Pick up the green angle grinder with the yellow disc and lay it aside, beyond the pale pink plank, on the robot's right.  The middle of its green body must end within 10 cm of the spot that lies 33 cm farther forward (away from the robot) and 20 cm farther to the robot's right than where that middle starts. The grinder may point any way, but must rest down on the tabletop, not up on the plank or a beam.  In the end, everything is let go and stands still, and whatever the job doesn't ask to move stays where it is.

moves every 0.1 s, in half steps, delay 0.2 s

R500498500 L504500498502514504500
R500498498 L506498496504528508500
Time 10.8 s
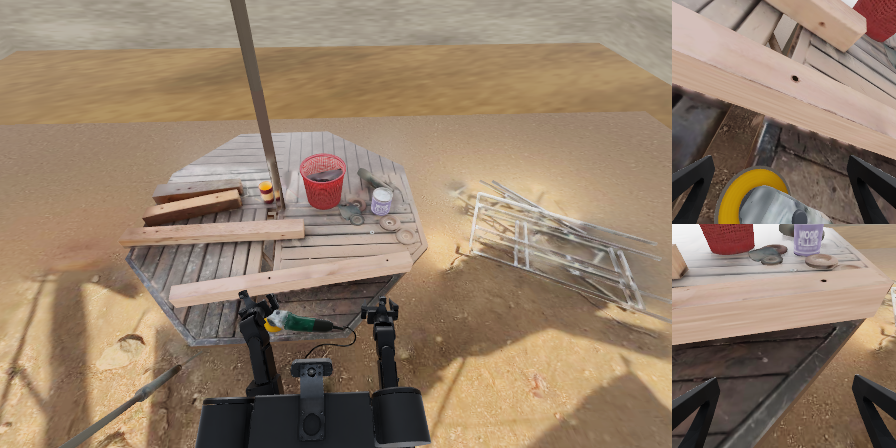C550 R543782388497538593600500503099e558791272 L426778384497560580586460533099e438793282

R502494496 L494504490501532512500e403496476
R502488496 L493506488501534514500e395492475
R504476494 L500504490501538518500
R506472494 L506506490501538514500
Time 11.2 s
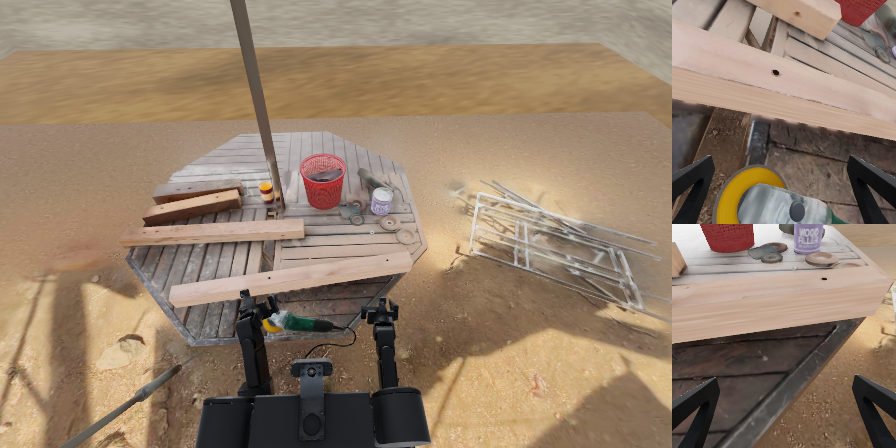C550 R543782388497538592600500503099e558791272 L428777384509557581590460518099e431793280

R508464494 L506510490501538512500
R510462494 L500514490499538514500
R512456495 L500514492499538514500
R514452497 L500512494499536514500
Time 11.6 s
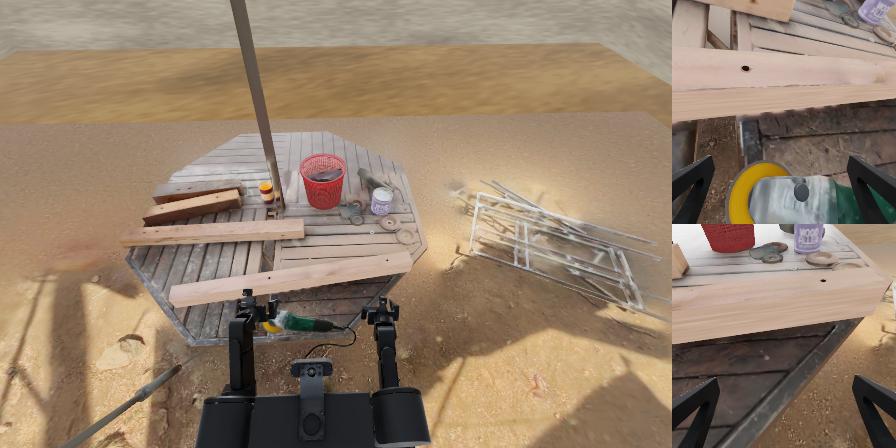C550 R543779386497540592600501503099e558791272 L430777382529556577594469487099e414790277

R516448497506500498500 L500512494499536514500
R514446497506500498500 L504508494501538512500e419460512
R516444495506500496500 L500504498501536512500e419456520
R514442495506500496500 L496506498501538516500
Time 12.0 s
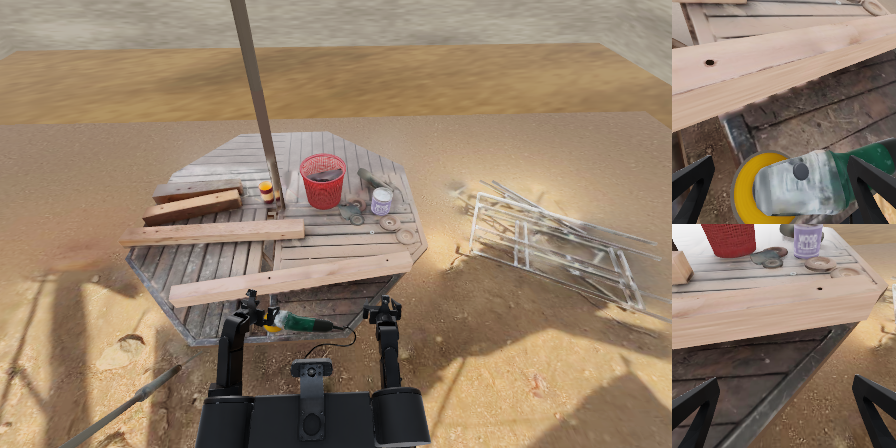C550 R544773385496540592600502503099e560791273 L433779379546558567589476461099e400785277

R516442495506500496500 L502506500501538512500
R514444495506500498500 L502508498501536512500
R516444493 L500510498501536512500
R514444493 L500508498501538512500
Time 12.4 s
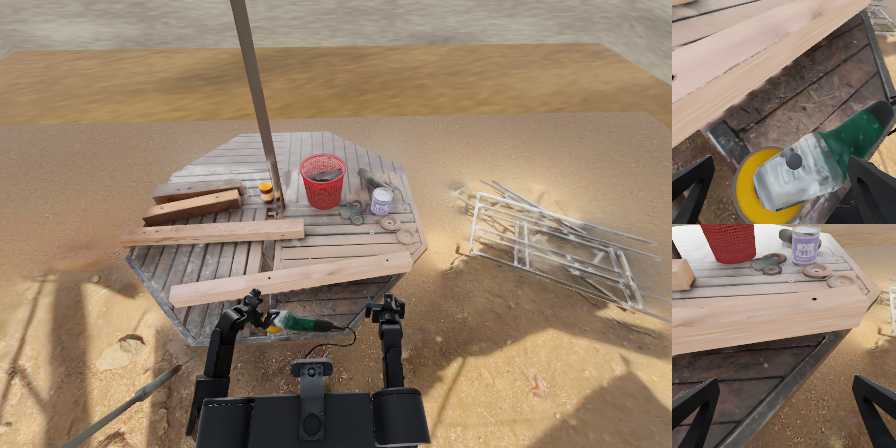C550 R546766383496540592600501503099e561791275 L434779378558561554576484437099e388777281

R514444493506500496500 L498508500501536512495
R514446493506500496500 L496508498501536512495
R514450493506500498500 L498512496499536512500e462452546
R512450493 L498510500499536512500e466450551
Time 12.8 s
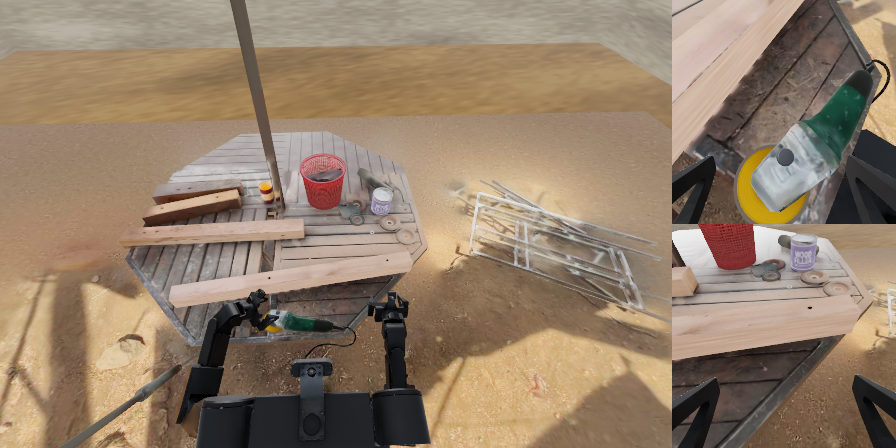C550 R547759381496540592600502504099e563790278 L437780377566563540559490420097e381771287

R512452495 L496510498501536514500
R510456494506500496500 L496508500501532512500
R510466496504502496500 L496506500498520508500
R508472496 L492506502500518508500
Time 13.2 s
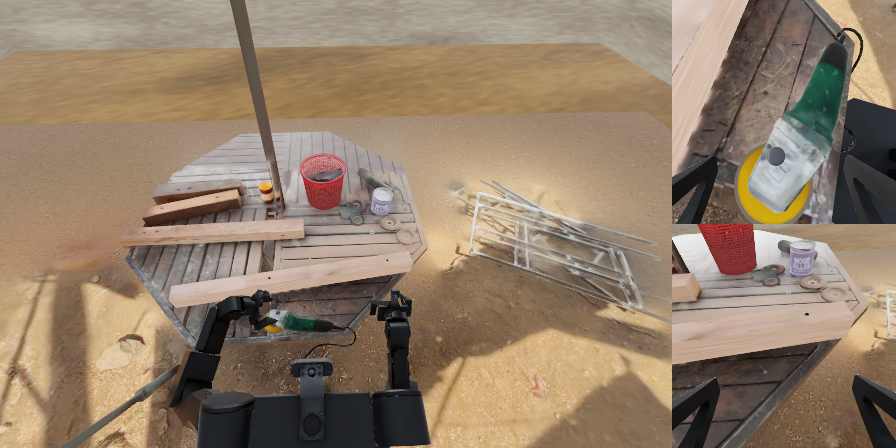C550 R549752380496539592600502504099e565789282 L439782375571568520532496405094e376763298

R508470498 L494504496502524508500
R510470498506500496500 L496504500500522508500e482458537
R510472496506500496500 L496504500502526510500e484450545
R510474496 L490510496503534516500
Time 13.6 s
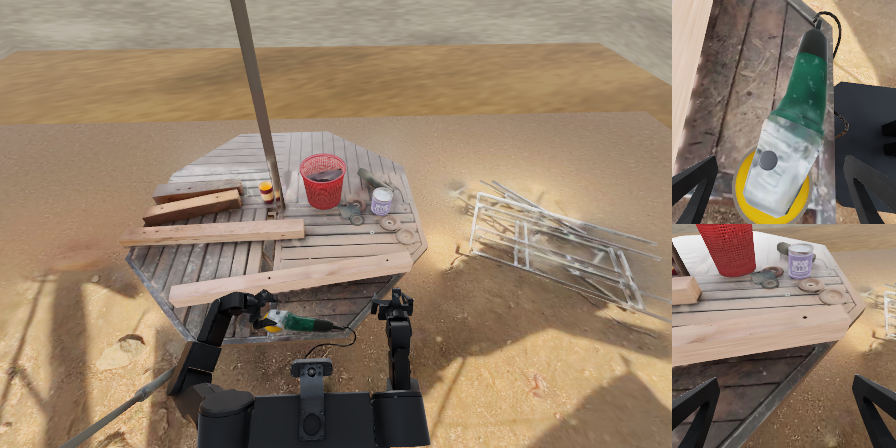C550 R549749379496540592600502503099e566789284 L440783373571570509515497401094e375758305

R506476498 L494508500501532512495
R506478498 L500506500500528508495
R506484498e522492507 L500504502500516506500
R506486498e522492507 L504500504e499486514
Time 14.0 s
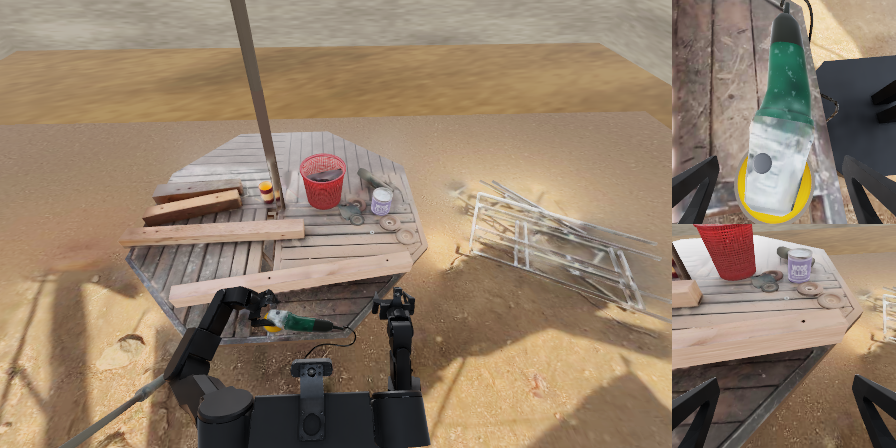C550 R550747379496539592600501503099e567788285 L440784372565575495492500400090e374751313

R502488500 L506498500
R496490500
R496490500 L496500502
R498492500
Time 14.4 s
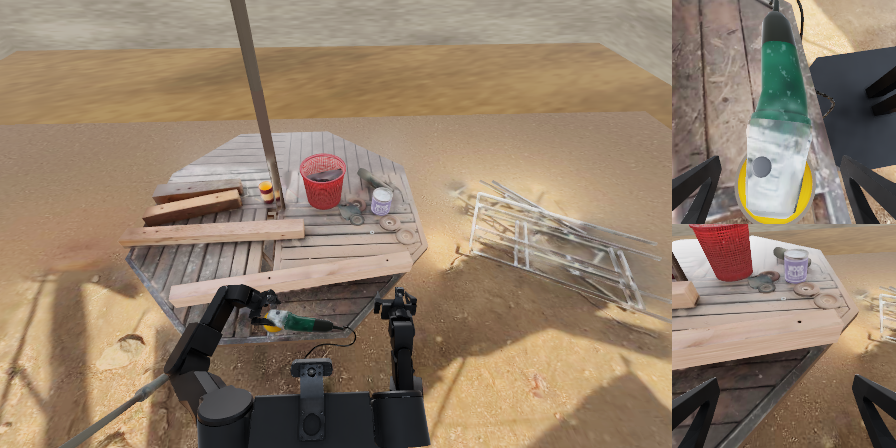C550 R551746378498539592600501502099e569788285 L441784372565576491488499401089e374748316

R498494500
hold
hold
hold
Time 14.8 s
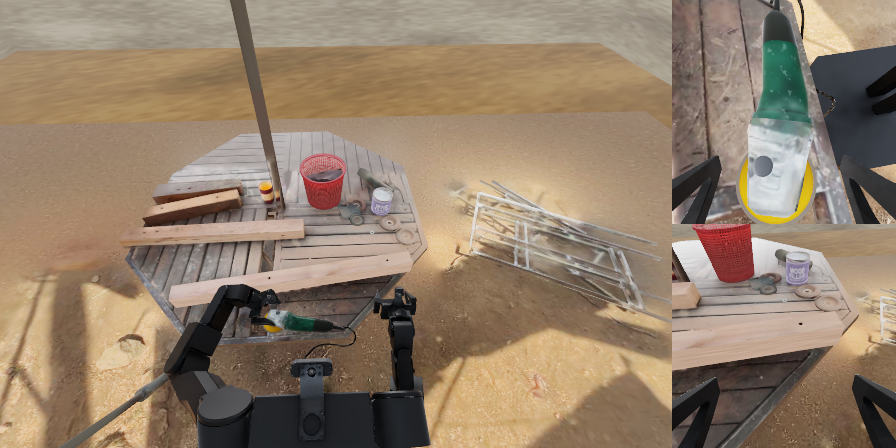C550 R551745378497538593600500503099e569788286 L441784372564576492488500401089e374748316

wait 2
L506516498
L514534497
L526540495
L534544491496502494500
L522526495496500494500
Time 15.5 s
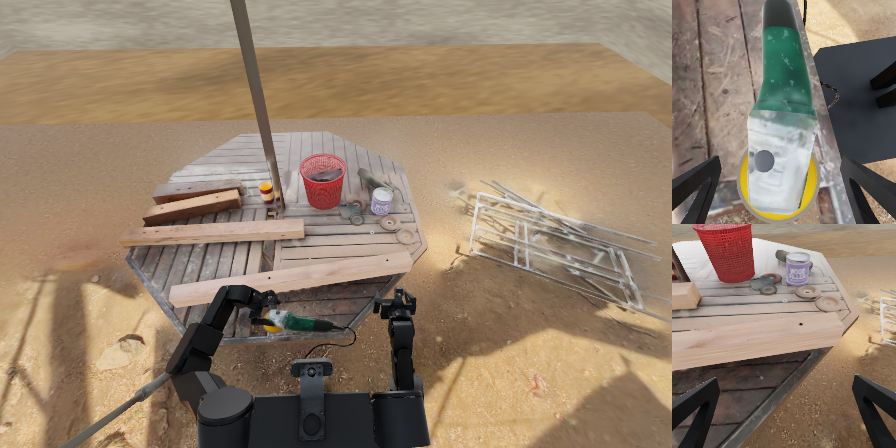C550 R551745378497538593600500503099e569787286 L440787373561579493487501401089e375749316

L514520499498498494500
L510522498e508512496
L520526495496498496500e510514496
L514518493
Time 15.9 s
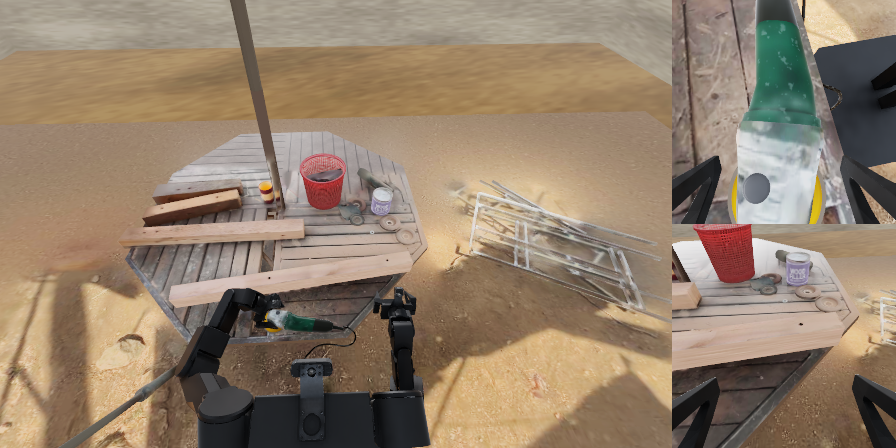C550 R551745378497538593600500503099e569787286 L443793372562578491485501401089e380755316

L520514493496500494500
L518518491496500494500
L514518495
L512516497e502504498
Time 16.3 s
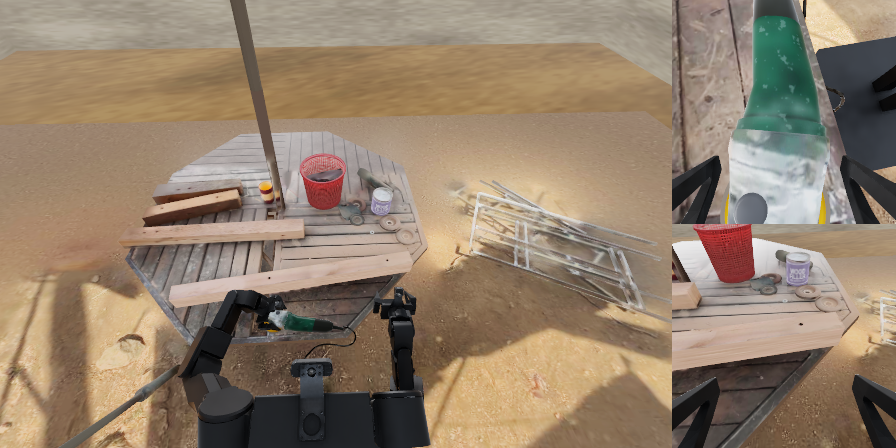C550 R551745378497538593600500503099e569787286 L445797372563578491486500401089e381757316

L514516497e500500500
L506508494
L502502496
L502500496
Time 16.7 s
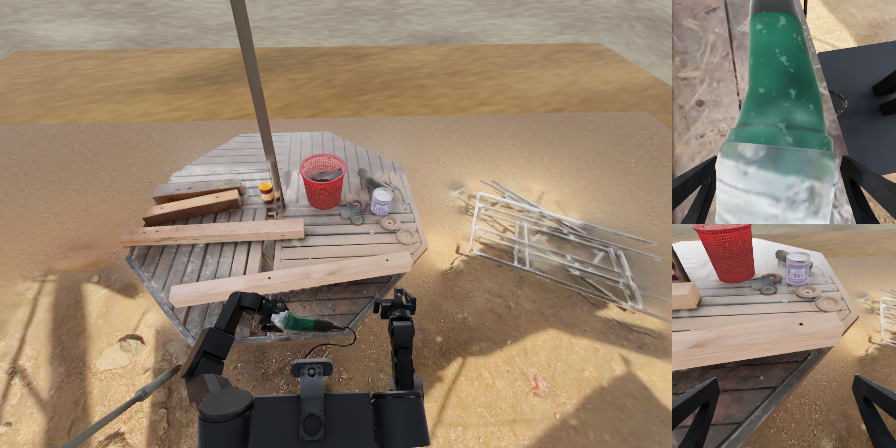C550 R551745378497538593600500503099e569787286 L447800371564576490486499401089e383759315

L502500496
hold
L502500496
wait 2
L500498500502502500460
L500498500502502500460
L502498500500500500460
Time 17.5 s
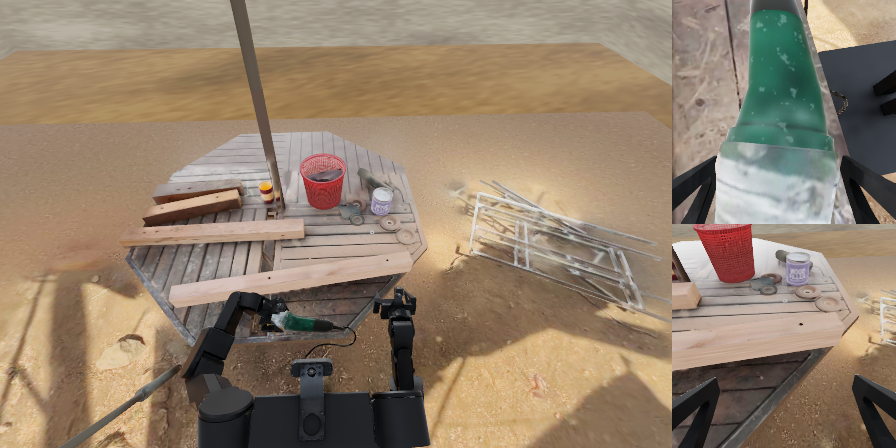C550 R551745378497538593600500503099e569787286 L447800371564576491486499401082e383759315

L502500498500500500460
L502500498500502500460
L502500498500502500460
L502476498
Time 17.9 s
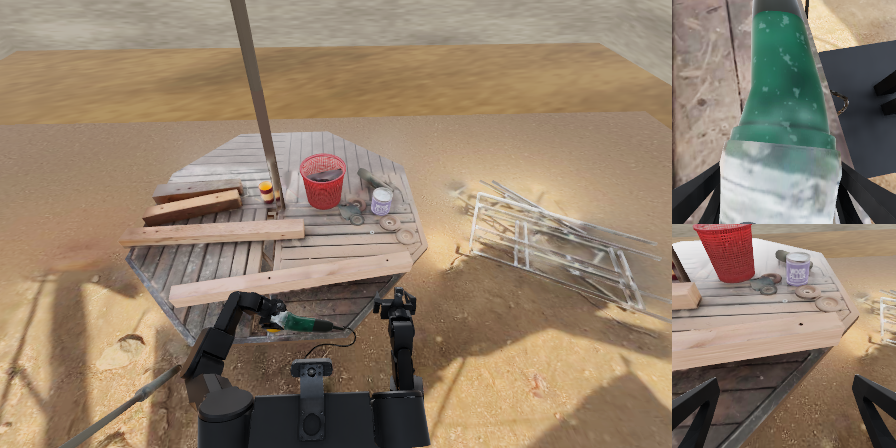C550 R551745378497538593600500503099e569787286 L447800371564576491486499401070e382758315

L502454498500500498490
L506422500504504494490
L512390509510506490490
L525360523521504487490e461420524
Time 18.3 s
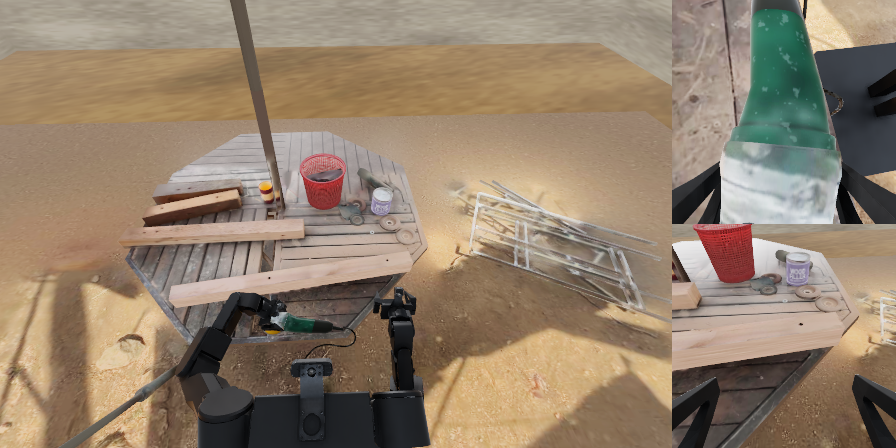C550 R551745378497538593600500503099e569787286 L447799369562577488488494401070e379754316

L537344534529504485490e469424527
L545340528529506481490
L549348522527506479490
L537390514519506483490
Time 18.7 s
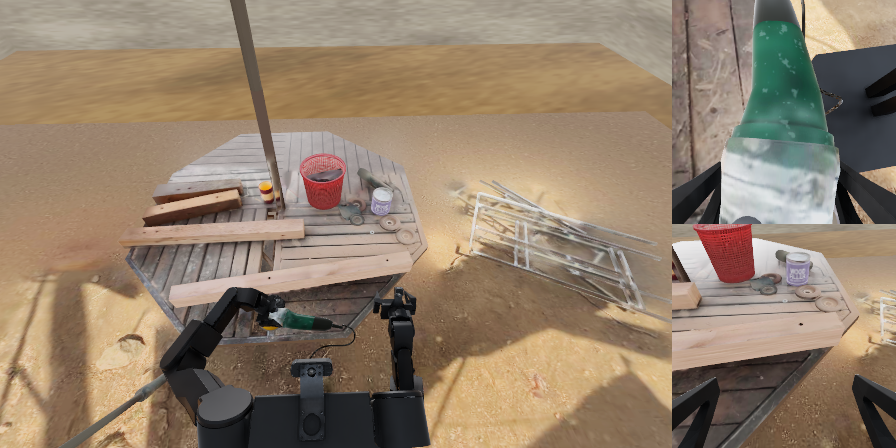C550 R551745378497538593600500503099e569787286 L448784370562578492488500401070e373744318

L522424511515504487490
L509446514509500488490
L507448516509500488490
L509446516509500488490
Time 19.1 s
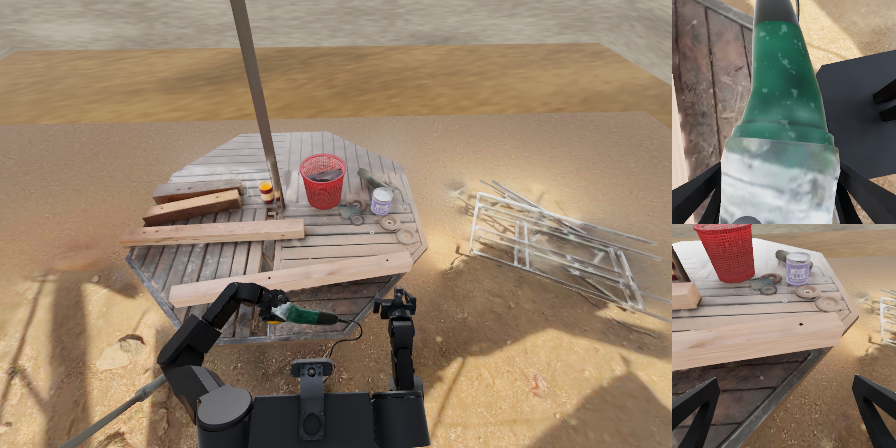C550 R551745378497538593600500503099e569787286 L453774370565576495485507401069e372740320

L511446519509500488490
L509448516509500488490
L507460514508500492490
L504480506504500494490
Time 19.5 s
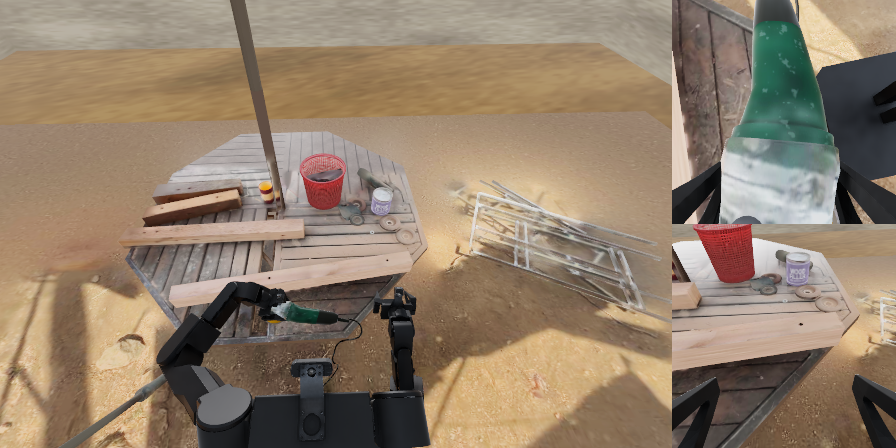C550 R551745378497538593600500503099e569787286 L453772371566575496485508401069e372739320

L502496500
hold
hold
hold
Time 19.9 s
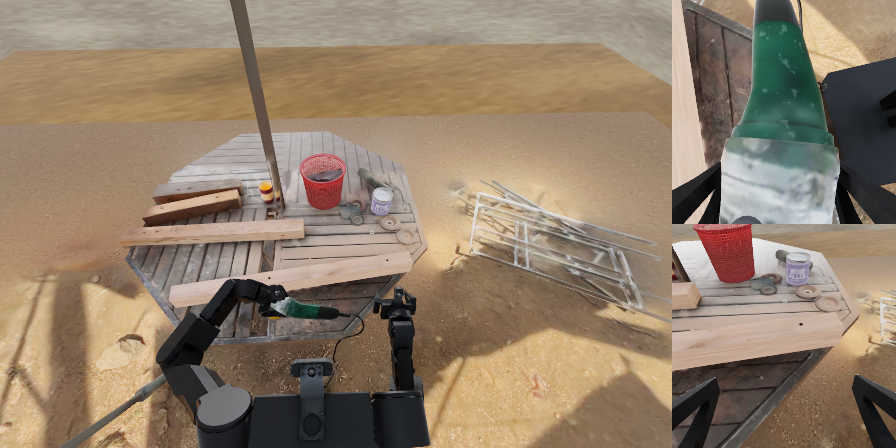C550 R551745378497538593600500503099e569787286 L453768372568573498485511402069e372738321

hold
L509492526504496500490
L518482555510494500490
L523476563512492499490
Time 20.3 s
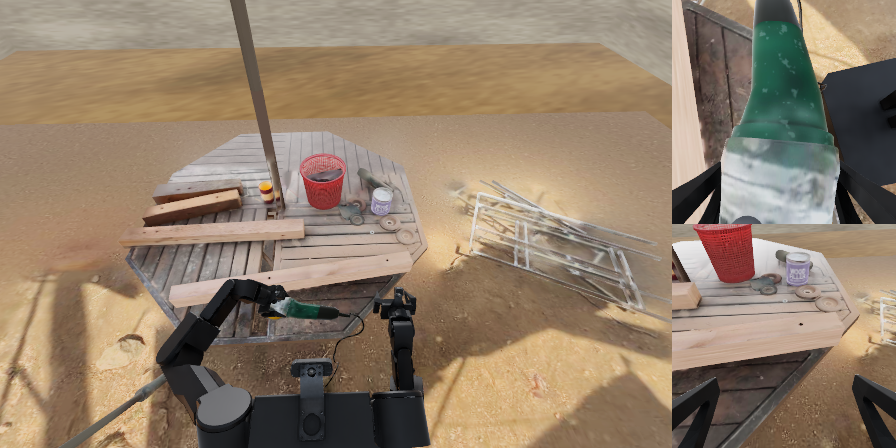C550 R551745378497538593600500503099e569787286 L453768372568573499486511402069e372739321

L531466571512492497490
L531468573514494497490
L530472583516492499490
L523474561510492496490
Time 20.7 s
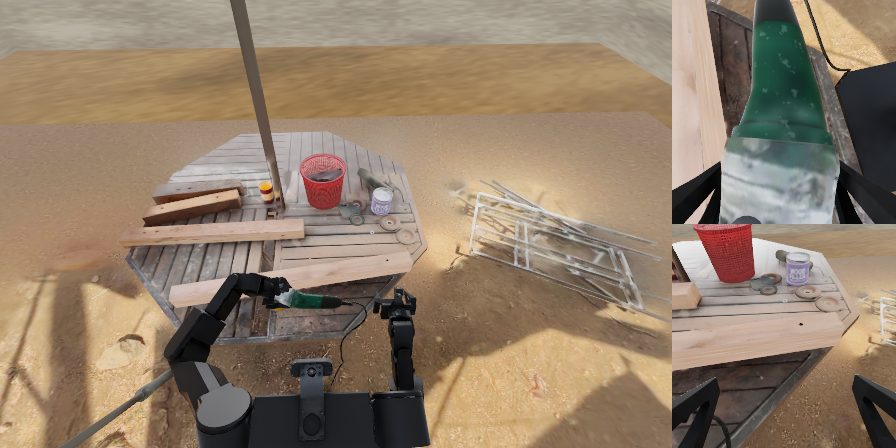C550 R551745378497538593600500503099e569787286 L456766381568573505490517402069e375739325

L523474561510492496490
L527476571514492499490
L532476585516490499490
L529470559510496494490
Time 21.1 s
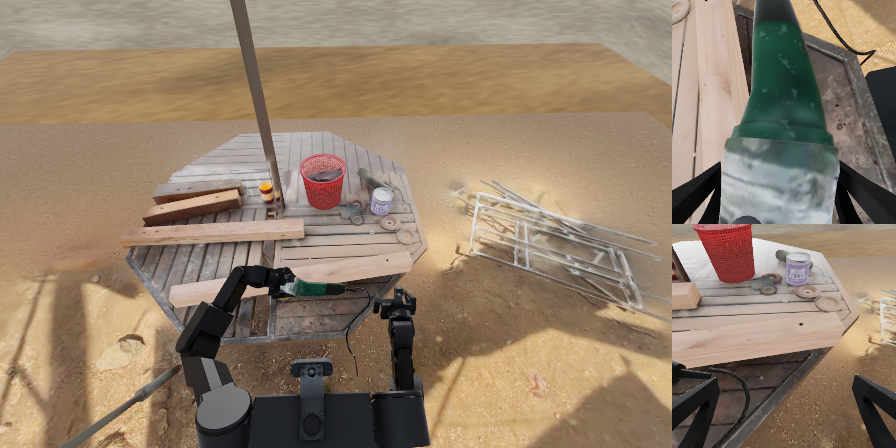C550 R551745378497538593600500503099e569787286 L460764394567572515495526403069e382741331

L529470559510494494490
L529476571516492499490
L532480585516488499490e546482542
L532472557510494494490e529474533
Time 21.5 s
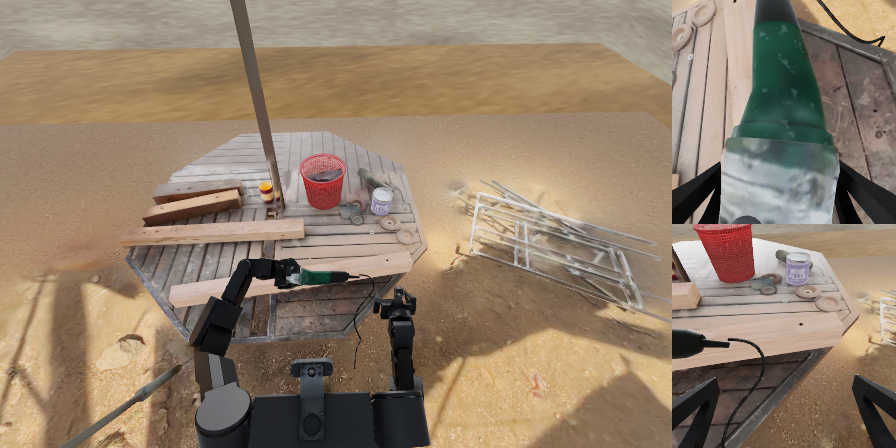C550 R551745378497538593600500503099e569787286 L464762403568570522498532405069e389742336

L532470557512496499490
L535480570516496501490
L540488582516492501490
L536480556512496499490
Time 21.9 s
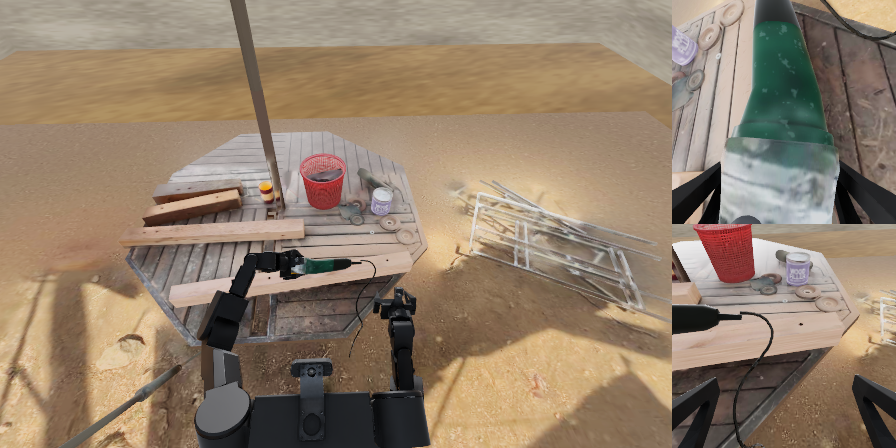C550 R551745378497538593600500503099e569787286 L467762417566567533505540409069e395740341

L534474556512496501490
L535474570518494501490
L538476586518490503490
L534472558514496503490
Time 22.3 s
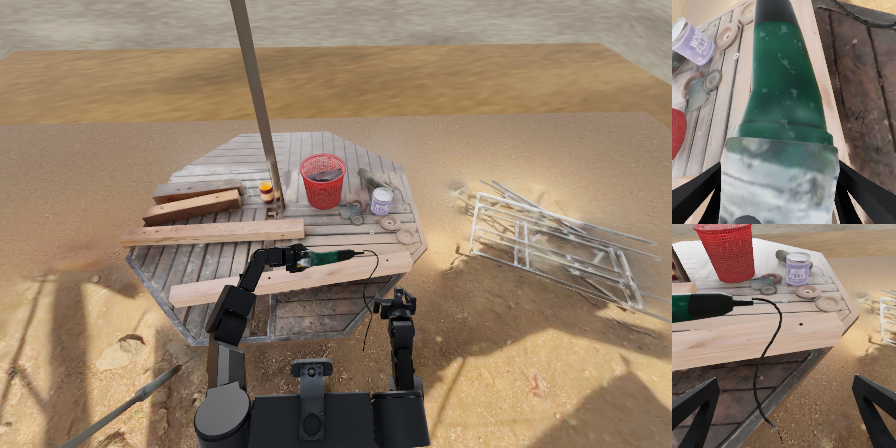C550 R551745378497538593600500503099e569787286 L471764428566564540509546412069e402738346

L536472558516496505490
L537476572520494503490
L536478586520490505490
L529470559514494505490
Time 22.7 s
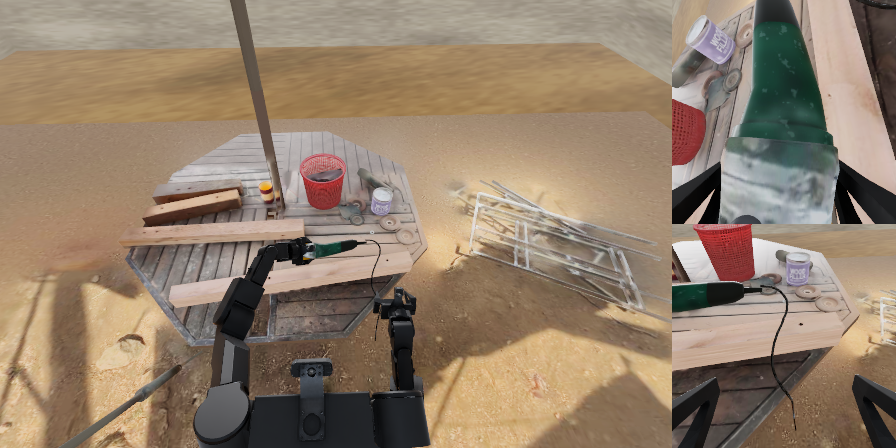C550 R551745378497538593600500503099e569787286 L475765437565561546513551415069e407734350

L526488551511496515490
L524508555513498523490
L524520555511494526490
L517532531505496528490
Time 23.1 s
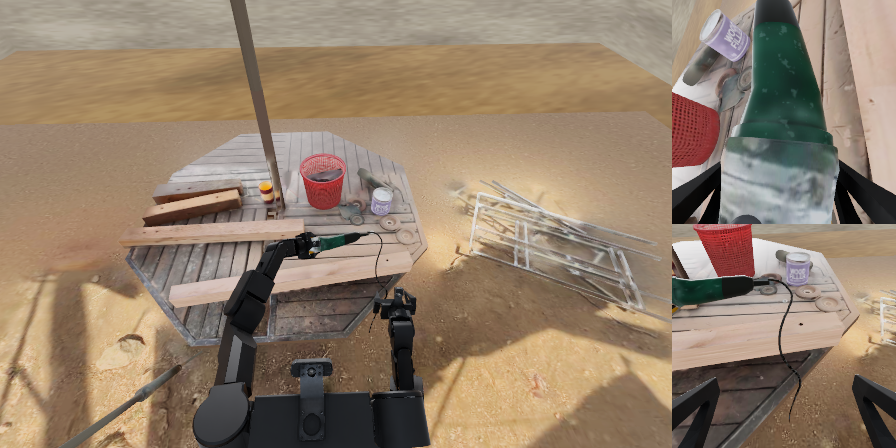C550 R551745378497538593600500503099e569787286 L479769449560559554515558420069e419728356

L507532516505500530490
L499528514505500530490
L495516514505500526490
L497502516507500520490
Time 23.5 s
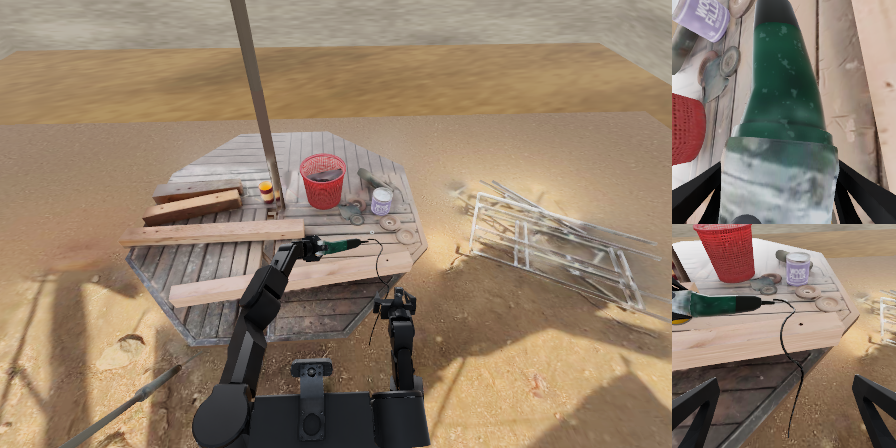C550 R551745378497538593600500503099e569787286 L482779452552566554509558419069e431723359

L501490518511502517490
L501486518511502517490
L499484516509502514490
L497488514507502514490
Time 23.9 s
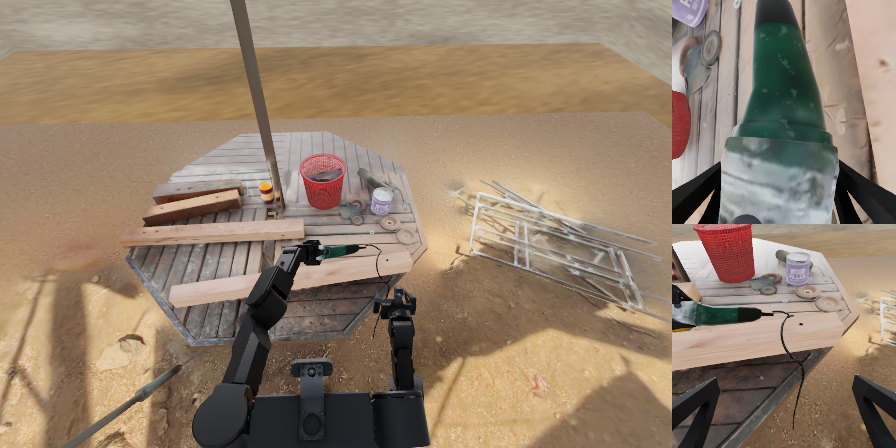C550 R551745378497538593600500503099e569787286 L482787451546571553506557418069e437723359

L497488514509502512490
L497490512509502514490
L497492512509504512490
L496498510508504510490e516490503
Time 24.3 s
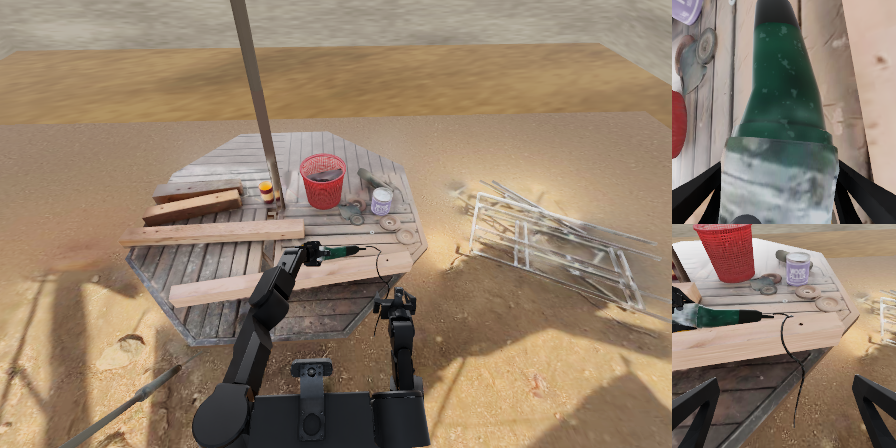C550 R551745378497538593600500503099e569787286 L482789451545572553505557418069e439722359

L492500510505502512490
L492500508503498512490
L492498508503498512490
L494498506504500510490
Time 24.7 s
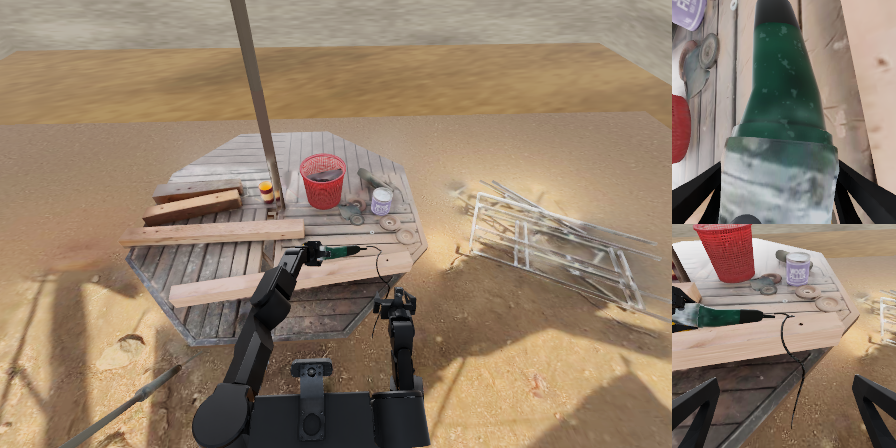C550 R551745378497538593600500503099e569787286 L482789451546571554504559419069e440722359

L494498506504502510490
L494496506504502510490
L494498506504500510490e502496500
L494496506504500506490
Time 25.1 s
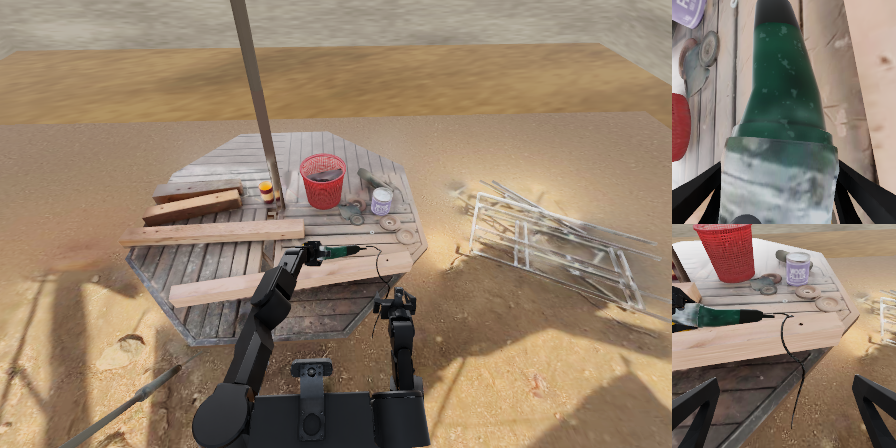C550 R551745378497538593600500503099e569787286 L482789451545571554504559419069e441722359

L496494504
L496496504
L496498502e500496500
L492498504
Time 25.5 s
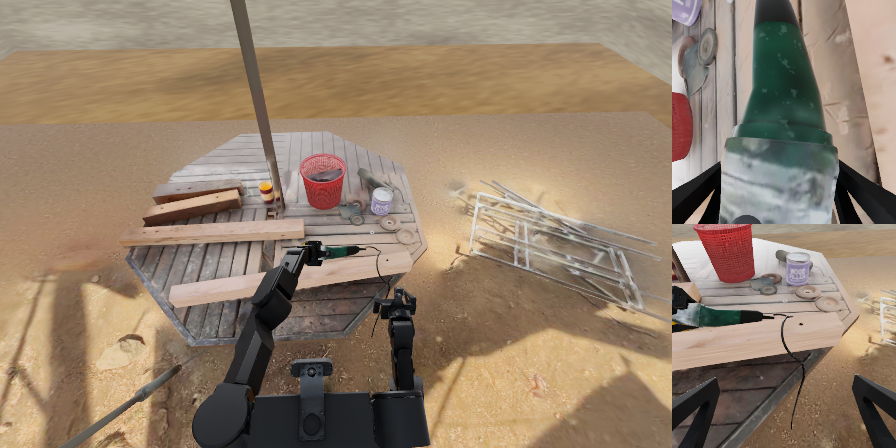C550 R551745378497538593600500503099e569787286 L483789452543572555501560420069e441722359

L492496504
L498494504
L498494502
L498496502
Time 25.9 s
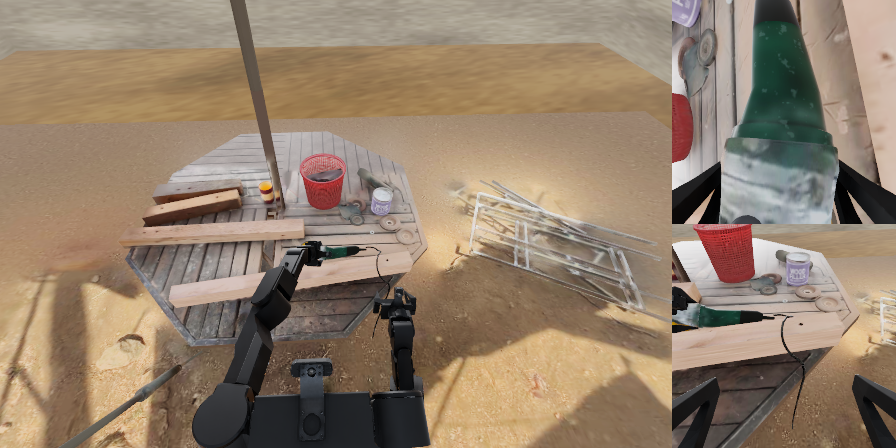C550 R551745378497538593600500503099e569787286 L482790452543572555501561420069e441722359

L498496502500500498518
L498498502500500498518
L498498504500498500516
L490526490494498504500
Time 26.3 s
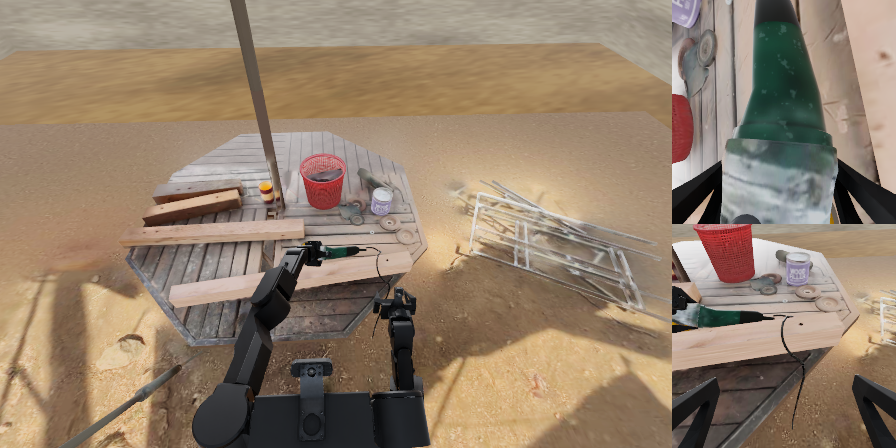C550 R551745378497538593600500503099e569787286 L482789451543572555500560420070e441722360

L491568470488498503500
L493572468486498503500
L501536482494500500500e504514498
L492504502
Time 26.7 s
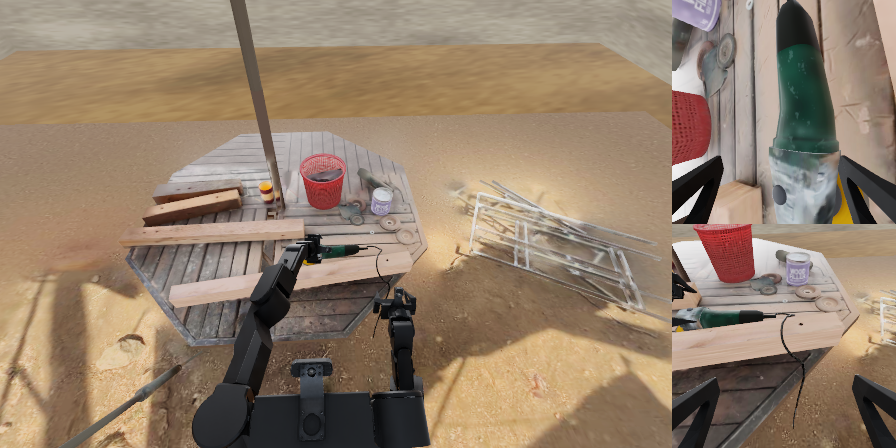C550 R551745378497538593600500503099e569787286 L483786453544570557502563422085e441719360

L488504499502504508500
L490482506
L492464508
L488446505500500498506
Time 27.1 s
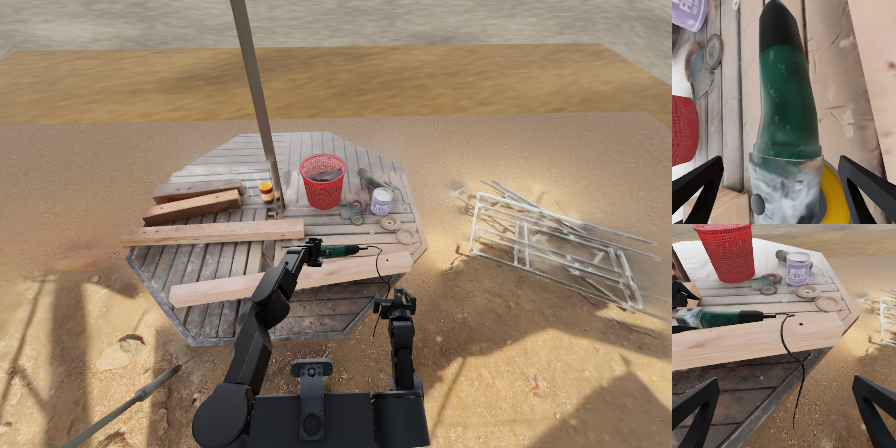C550 R551745378497538593600500503099e569787286 L483788452544571555501561421085e441720360

L488424505504500496506
L487412479506502496506e383538481
L492414448504504494500e373562466
L505426436507506488500
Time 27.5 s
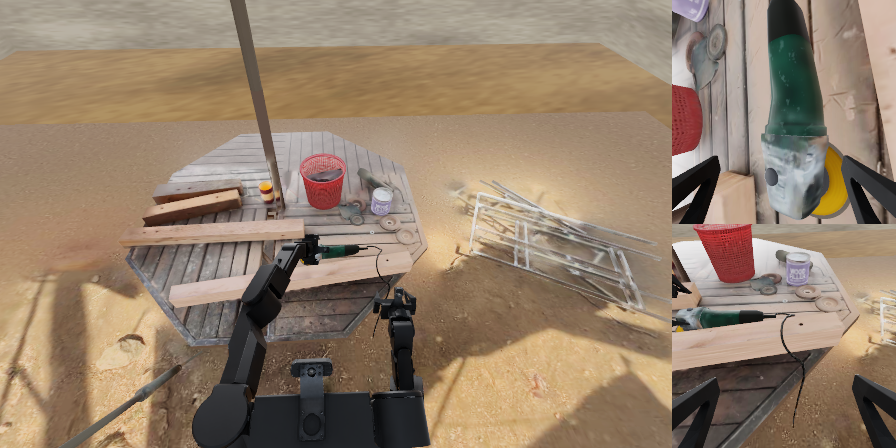C550 R551745378497538593600500503099e569787286 L478780452539574555501559420091e431721359

L507444432504510492500
L518460459504510494500
L521478483502506494500
L519498489
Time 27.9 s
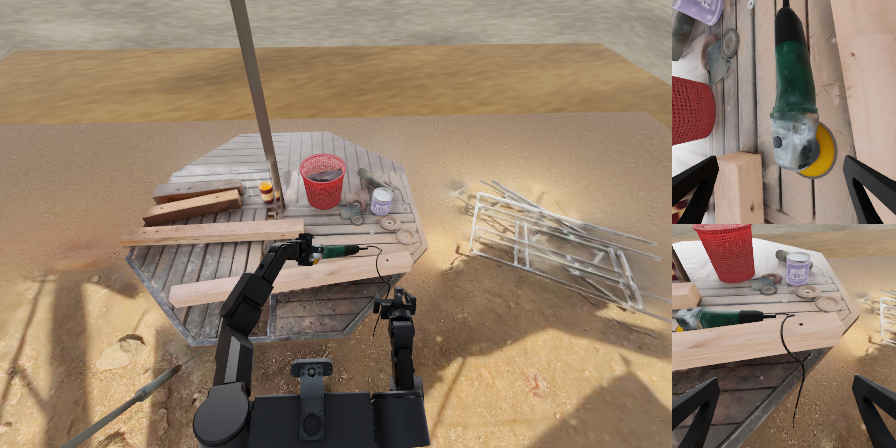C550 R551745378497538593600500503099e569787286 L474768443540572556502561421093e414730354

L517502489498504496500
L517502489498504496500
L517502489
L510506490
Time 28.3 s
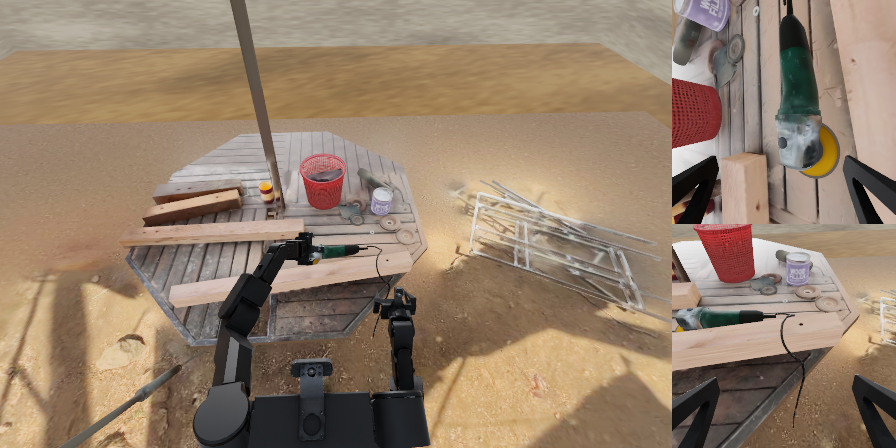C550 R551745378497538593600500503099e569787286 L475766442542571557502562421093e413730353

L506508492
L502506496
L498504498
hold
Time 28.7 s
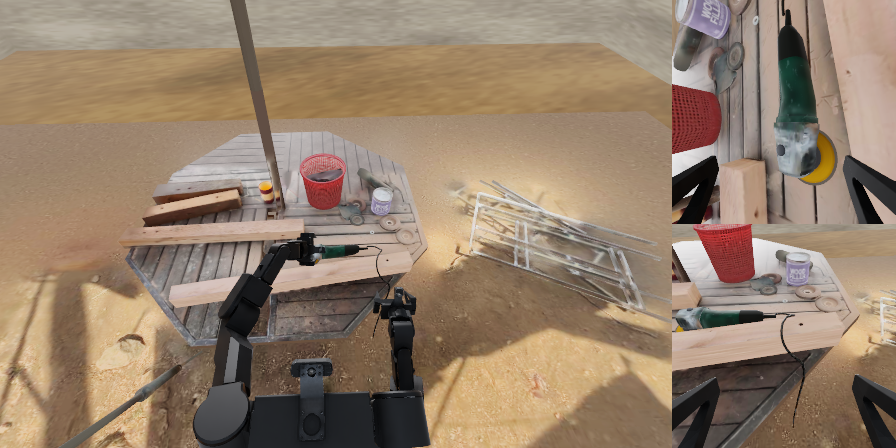C550 R551745378497538593600500503099e569787286 L477766441544570556502562421093e413730353

hold
hold
hold
hold
hold
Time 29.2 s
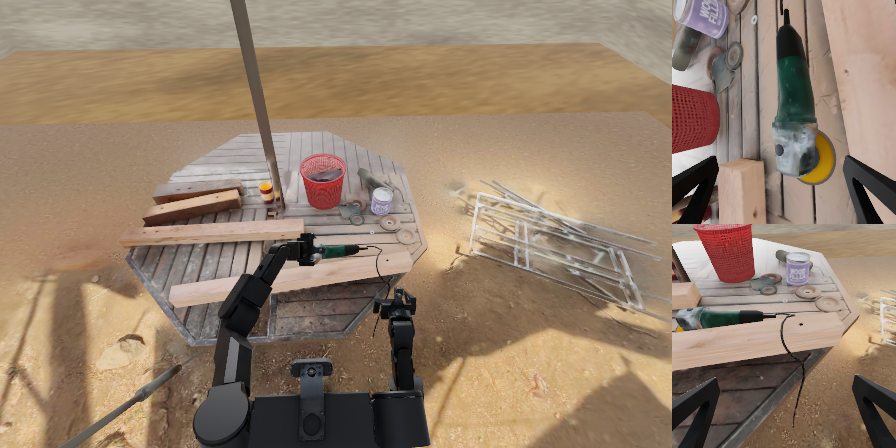C550 R551745378497538593600500503099e569787286 L477766441544571556502561421093e412730353

hold
hold
hold
hold
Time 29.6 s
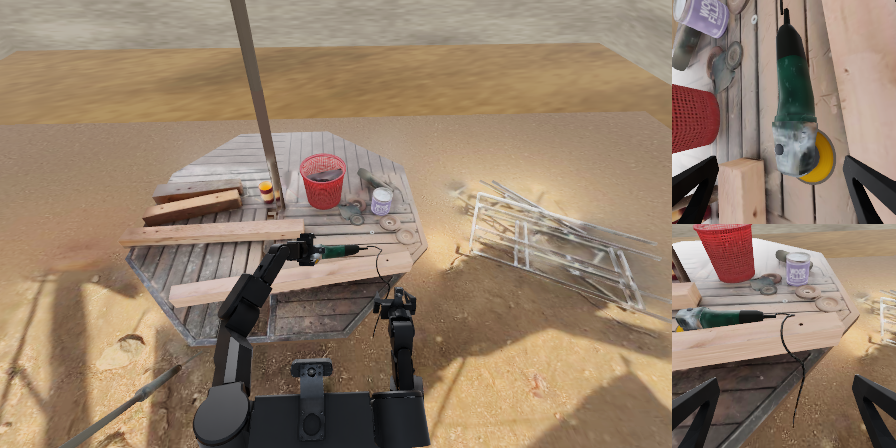C550 R551745378497538593600500503099e569787286 L477766441543571556502561421093e412730353

hold
hold
hold
hold
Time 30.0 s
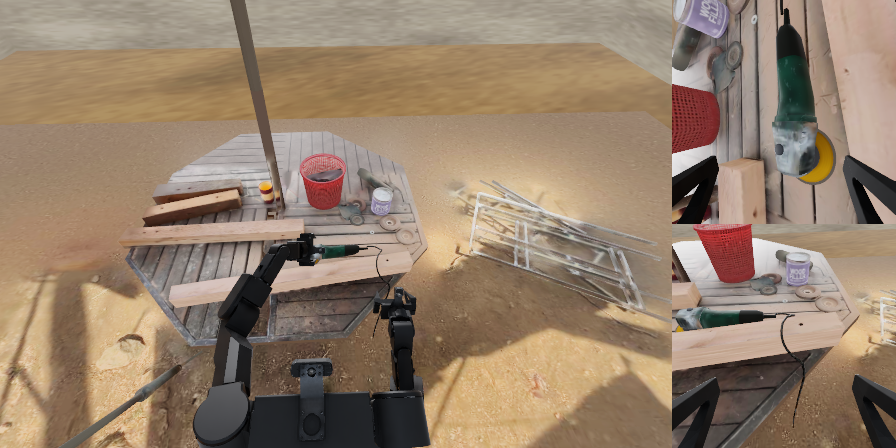C550 R551745378497538593600500503099e569787286 L477766441543571556502561421093e412730353

hold
hold
hold
hold
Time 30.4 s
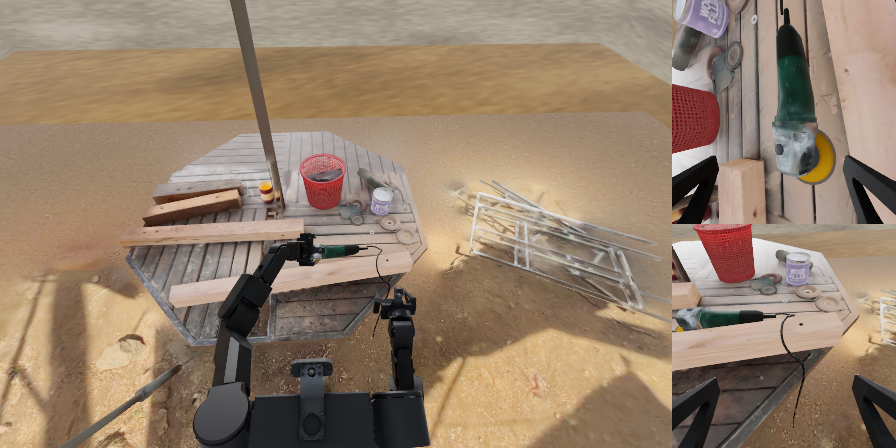C550 R551745378497538593600500503099e569787286 L477766441543571556502561421093e412730353

done
